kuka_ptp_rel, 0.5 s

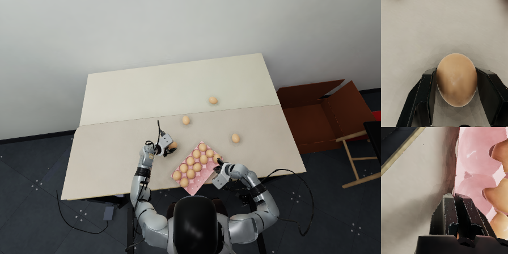R joints -20 -46 20 -9 -29 -27 62, 247 -104 23, 21 49 -85, 59 63 51, 3. L joints -51 38 -26 31 -12 29 -55, 379 99 23, 37 -64 -67, -86 -51 2, 39. Camera 48 24 1025, 39 -2 -92, -4 -100 0

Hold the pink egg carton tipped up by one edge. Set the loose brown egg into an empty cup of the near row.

R: PTP_REL {A1 -12.03, A2 1.62, A3 4.32, A4 -1.48, A5 5.77, A6 12.50, A7 17.58}
R: GRIP(0.0)
L: PTP_REL {A1 6.59, A2 11.99, A3 1.68, A4 -34.91, A5 -6.15, A6 13.81, A7 -8.01}
L: GRIP(32.0)
